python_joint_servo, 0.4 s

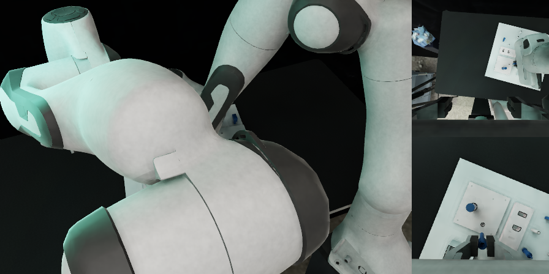R joints 26 23 10 -134 -10 157 -8, 410 57 82, 1 0 -100, 99 13 1, 11. L joints 1 -39 -1 -158 0 120 45, 332 249 330, 2 1 -100, 0 -100 -1, 78. Camera -301 328 961, 61 -32 -72, -46 -89 0
right.servo_j([0.448, 0.401, 0.171, -2.347, -0.173, 2.746, -0.146])
right.gripper.move(0.011)
left.servo_j([0.010, -0.684, -0.016, -2.756, 0.000, 2.090, 0.785])
left.gripper.move(0.078)

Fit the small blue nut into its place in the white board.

right.servo_j([0.467, 0.497, 0.149, -2.307, -0.203, 2.796, -0.122])
right.gripper.move(0.000)
